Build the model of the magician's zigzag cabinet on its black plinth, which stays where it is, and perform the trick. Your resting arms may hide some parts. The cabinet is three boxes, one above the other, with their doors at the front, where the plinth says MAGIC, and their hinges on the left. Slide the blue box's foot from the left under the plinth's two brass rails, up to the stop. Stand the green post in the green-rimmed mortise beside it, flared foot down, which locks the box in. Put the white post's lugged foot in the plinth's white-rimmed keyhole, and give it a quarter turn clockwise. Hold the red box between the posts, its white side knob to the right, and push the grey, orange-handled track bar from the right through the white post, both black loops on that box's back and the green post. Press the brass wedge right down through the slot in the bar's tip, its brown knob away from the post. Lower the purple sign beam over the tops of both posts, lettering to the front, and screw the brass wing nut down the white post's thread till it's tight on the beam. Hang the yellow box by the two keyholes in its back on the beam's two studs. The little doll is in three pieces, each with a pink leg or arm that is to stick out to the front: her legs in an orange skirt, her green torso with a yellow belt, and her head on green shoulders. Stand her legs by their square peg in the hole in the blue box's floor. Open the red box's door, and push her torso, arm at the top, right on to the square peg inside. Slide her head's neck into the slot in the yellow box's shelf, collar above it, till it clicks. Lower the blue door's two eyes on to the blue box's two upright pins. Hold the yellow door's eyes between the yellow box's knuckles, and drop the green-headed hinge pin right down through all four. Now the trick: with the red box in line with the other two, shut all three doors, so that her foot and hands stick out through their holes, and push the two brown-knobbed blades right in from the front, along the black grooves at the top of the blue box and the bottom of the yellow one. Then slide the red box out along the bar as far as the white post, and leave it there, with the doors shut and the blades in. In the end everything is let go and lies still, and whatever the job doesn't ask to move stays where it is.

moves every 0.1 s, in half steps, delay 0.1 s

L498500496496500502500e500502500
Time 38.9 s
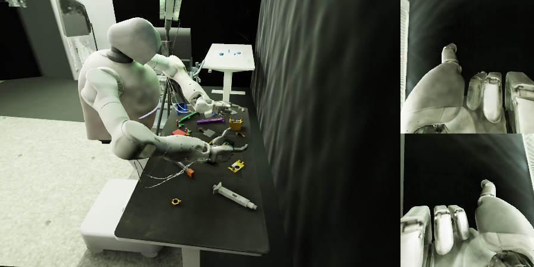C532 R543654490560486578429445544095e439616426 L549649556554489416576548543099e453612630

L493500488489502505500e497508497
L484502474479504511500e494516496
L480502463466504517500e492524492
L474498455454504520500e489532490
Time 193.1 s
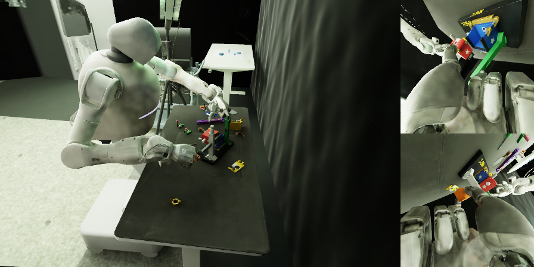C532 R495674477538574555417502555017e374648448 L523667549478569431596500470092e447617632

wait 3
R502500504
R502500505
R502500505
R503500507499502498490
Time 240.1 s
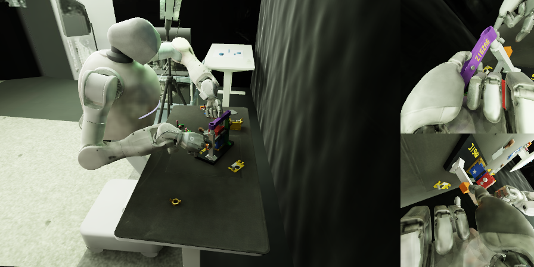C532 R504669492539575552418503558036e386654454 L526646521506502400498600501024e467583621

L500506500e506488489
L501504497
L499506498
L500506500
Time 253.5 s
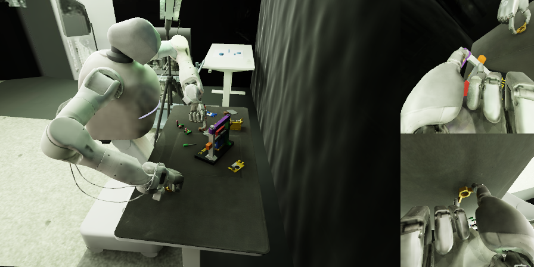C532 R466697446492598518411502454051e392603408 L504652520505501400498600501040e463581626

R501506502e508496499
Re513486494
R499500498500500500514
R500500500500500500507
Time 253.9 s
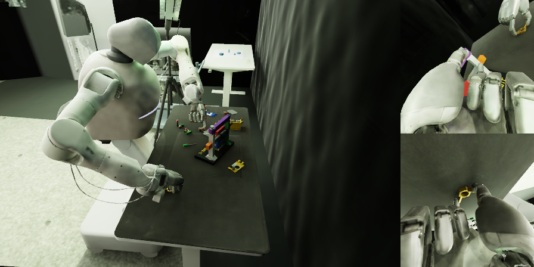C532 R465699446493598519411502455051e392604408 L504652520505501400498600501040e463581626

R502500499500500500507
hold
hold
hold
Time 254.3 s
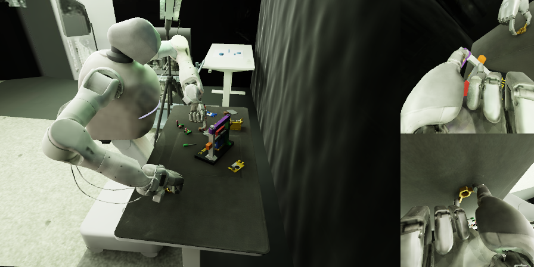C532 R466698446493598519411502455053e392604408 L504652520505501400498600501040e463581626

R501500497500500500515
R501502493500500500515
R503468492500500500507
R503432492e576356480
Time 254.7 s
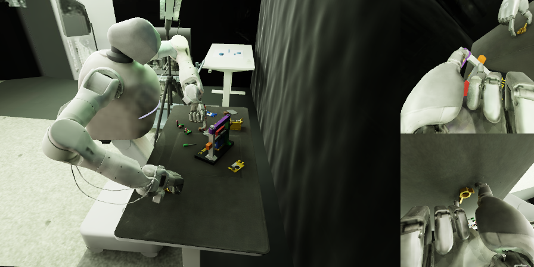C532 R466699446492598519411502455065e392605408 L504652520505501400498600501040e463581626

R503456492
R501490493
hold
hold
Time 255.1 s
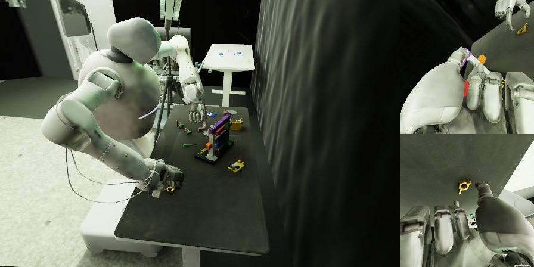C532 R466690445493598519411502455066e401587406 L504652520505501400498600501040e463581626

hold
R502502504502502499500e497504499
R504506518507508497500e489518500
R508508538516516493500e477538501
R511510556522522490500e465556504
R515508565526530489500e454568509
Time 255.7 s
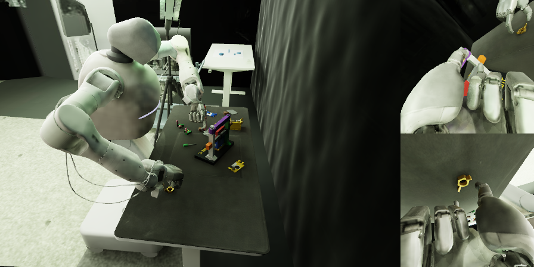C532 R467692450498596527407508463066e397593406 L504652520505501400498600501040e463581626

R523504567531538486500e443580519
R516504556533546490500e431582528
R521494548535552489500e424582540
R520492531534558492500e418578553
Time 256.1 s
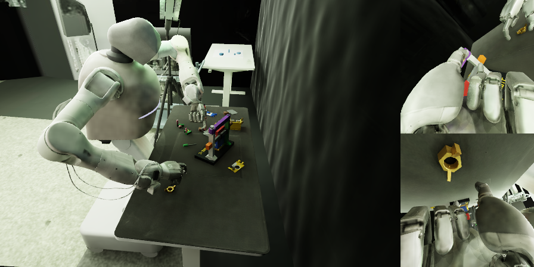C532 R472692464518587546402522497066e384609411 L504652520505501400498600501040e463581626

R516490512533562495500e415574565
R508490494531566495500e415564574
R501494478530566498500e418552582
R491498465527564501500e425542587
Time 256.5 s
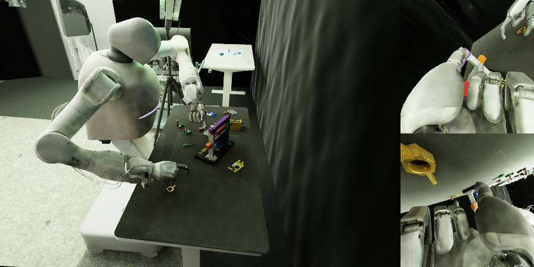C532 R475690466545574550414520547066e367624425 L504652520505501400498600501040e463581626

R480504454521562504500e432530589
R472506451519558505500e439522586
R467508455518548505500e452512575
R468508462513540505500e464506564
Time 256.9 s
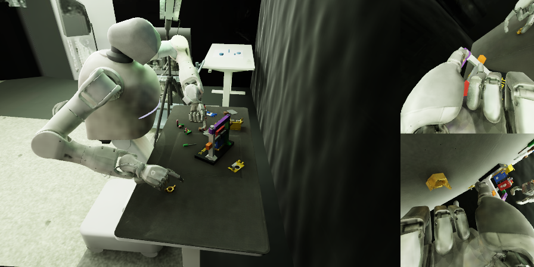C532 R471691456563568537443508582066e353630443 L504652520505501400498600501040e463581626

R474506470508530503500e475504548
R483504481505518502500e486502528
R495502493503506501500e496500511
hold
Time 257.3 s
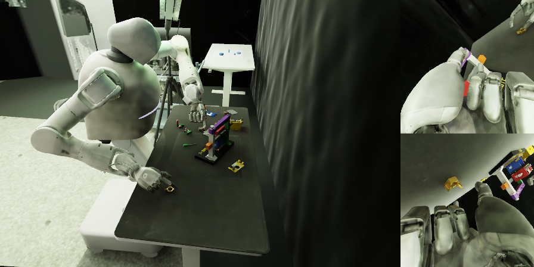C532 R467692451567568529459501591066e348631452 L504652520505501400498600501040e463581626

hold
hold
hold
R504510500498500501460
R510520502498498501460
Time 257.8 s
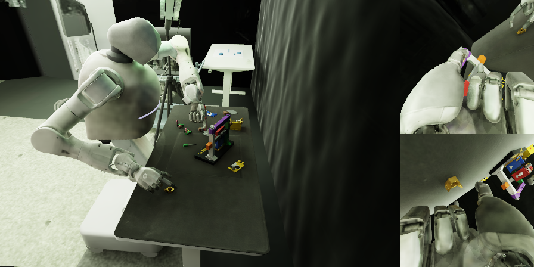C532 R467692451567568529459501591055e348631452 L504652520505501400498600501040e463581626

R511518504499498498482
R511516504e508518518
R511516504e508520523
R508516503
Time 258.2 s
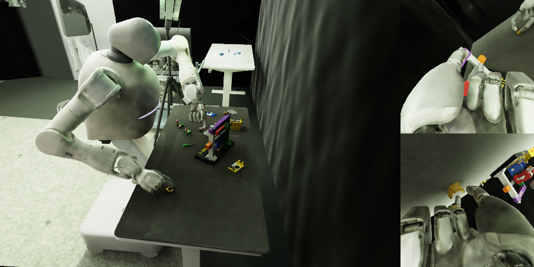C532 R469696452567568529458502591024e350635454 L504652520505501400498600501040e463581626

R505512502
R503504501
hold
R507498501500500500491
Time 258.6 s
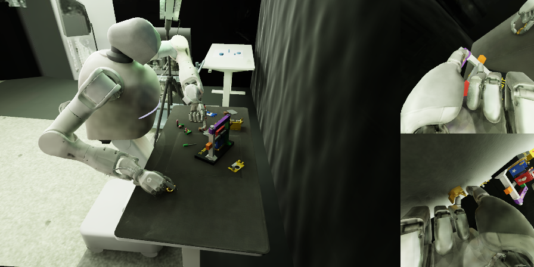C532 R470698452567568529458502591024e351636455 L504652520505501400498600501040e463581626

R512500503500500500491
R508502503500500500484
R500500500500500500487
R500500500
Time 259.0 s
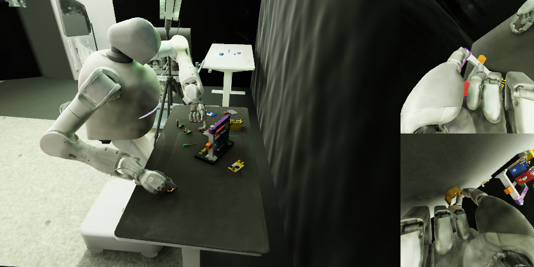C532 R472698453567568530458502591005e352637455 L504652520505501400498600501040e463581626

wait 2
R500472500
R500442500
R500462500e486490508
R498494501e495502513
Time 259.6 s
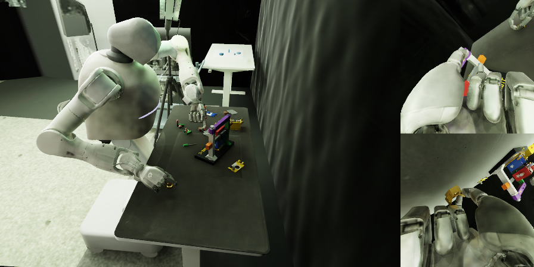C532 R472691453567568530458502591005e350635455 L504652520505501400498600501040e463581626

R500500500
hold
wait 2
L501500502e499502503
L500500504501502497500e496504506
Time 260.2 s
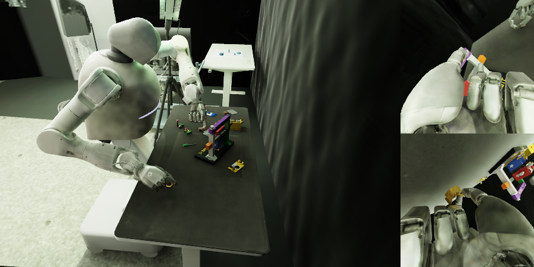C532 R471691453567568529458502591005e350635456 L504652520505501400498600501040e463581626

L500500511503506492500e492508512
L503498516504508489500e486512519
L506498524507508486500e483514525
L509502531510508483500e478516529
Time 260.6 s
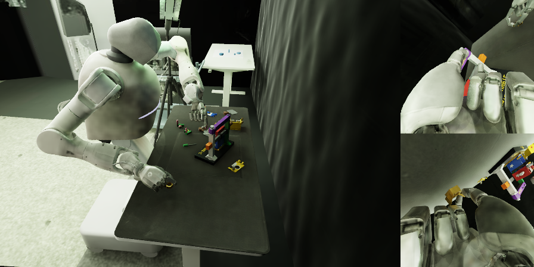C532 R472691453567568530458502591005e350635456 L504651522501504400505600504040e461583629

L511504541511508480500e474518531
L517506549515508478500e469516533
L523510558519506479500e467516534
L528514569522504475500e462514534
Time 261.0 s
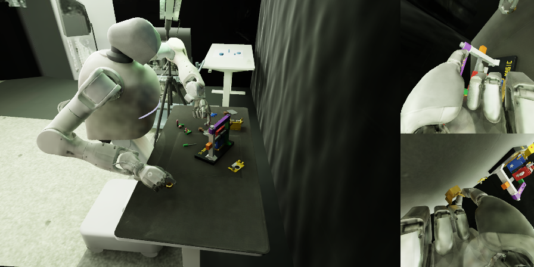C532 R472691453567568530458502591005e350635456 L507652531495514401521597513040e455586636

L532514578526502474500e461512535
L536514587528498475500e458510534
L536514593531496476500e459508531
L536512598532494477500e458506529
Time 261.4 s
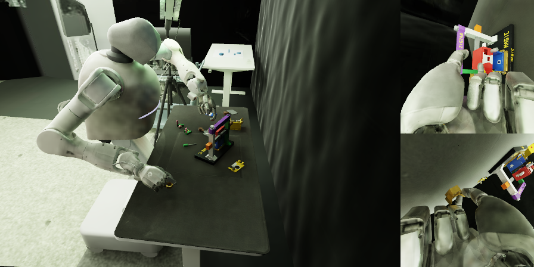C532 R472691453567568530458502591005e350635456 L514655548499535406540586531040e447589643

L534510599532494479500e461504526
L532506597531492480500e464502522
L529502592527492482500e467500519
L524500581526492484500e471500515
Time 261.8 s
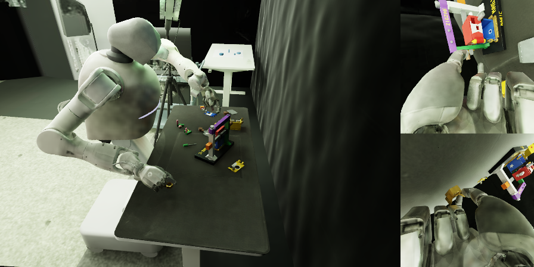C532 R472691453567568530458502591005e350635456 L521657569511555417551568552040e439589648

L519498568521492489500e477500512
L513498551515494494500e484498507
L508500529509496496500e491498504
L503500512e496500502
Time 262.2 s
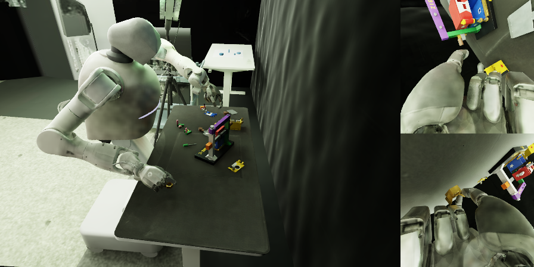C532 R472691453567568530458502591005e350635456 L525657581519565426553557563040e434589651

hold
hold
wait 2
R506496504e504504498
R530484518505496498498e516514493
